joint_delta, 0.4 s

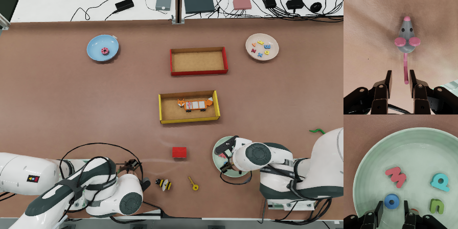R joints 106 -2 -25 -173 1 170 49, 41 -235 27, -2 0 -100, 50 -86 -1, 38. L joints -9 -30 -102 -164 -22 141 52, 37 279 36, 35 33 -88, -67 74 0, 29. Camera -12 26 938, 33 2 -94, -1 -100 -2

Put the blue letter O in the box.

R517533500516536512474501 L502502489492472511495501
